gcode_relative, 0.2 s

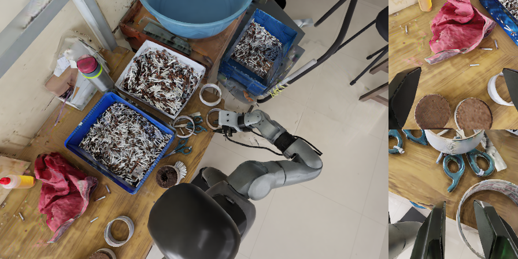R 167 -257 33, 59 46 -66, 61 -79 -1, 26. L 214 364 205, 71 -34 -62, -39 -92 4, 82. Camera 92 -36 794, 16 -20 -97, -75 -66 1

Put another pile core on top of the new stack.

T1 G91 G1 X1.7 Y1.1 Z-7.3 A0.1 B0.4 C0.1 S0.0
T2 G91 G1 X0.0 Y0.0 Z0.0 A0.0 B0.0 C0.0 S81.8
